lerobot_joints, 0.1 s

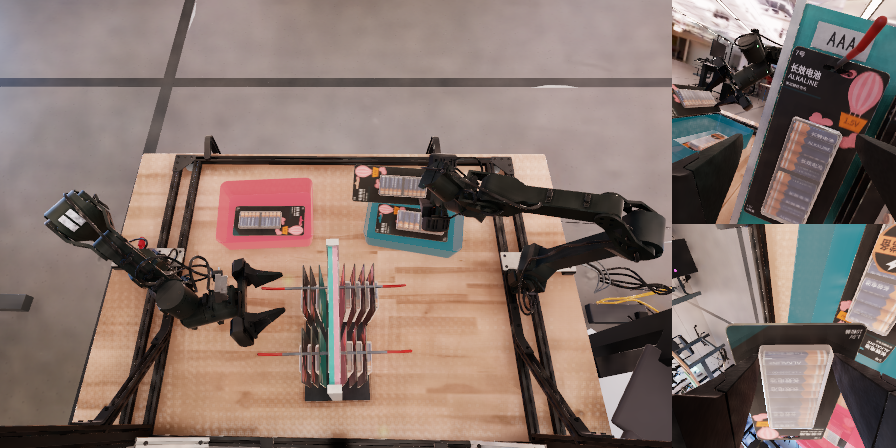R joints -22 72 49 -33 26 145, 191 -201 162, 61 31 -73, -78 5 -62, 50. L joints -36 84 18 76 -49 -10, -91 125 230, 22 -97 14, -94 -17 31, 79. Camera -312 -7 1026, 42 2 -91, 1 -100 -1
{"right_j1.pos": -22.0, "right_j2.pos": 71.7, "right_j3.pos": 49.3, "right_j4.pos": -33.1, "right_j5.pos": 26.4, "right_j6.pos": 145.5, "right_grip.pos": 63, "left_j1.pos": -36.4, "left_j2.pos": 83.7, "left_j3.pos": 18.1, "left_j4.pos": 76.1, "left_j5.pos": -49.5, "left_j6.pos": -9.9, "left_grip.pos": 99}

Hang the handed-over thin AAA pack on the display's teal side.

{"right_j1.pos": -20.6, "right_j2.pos": 72.4, "right_j3.pos": 49.0, "right_j4.pos": -30.6, "right_j5.pos": 29.4, "right_j6.pos": 144.9, "right_grip.pos": 10, "left_j1.pos": -34.5, "left_j2.pos": 82.6, "left_j3.pos": 17.4, "left_j4.pos": 75.7, "left_j5.pos": -49.3, "left_j6.pos": -12.2, "left_grip.pos": 100}
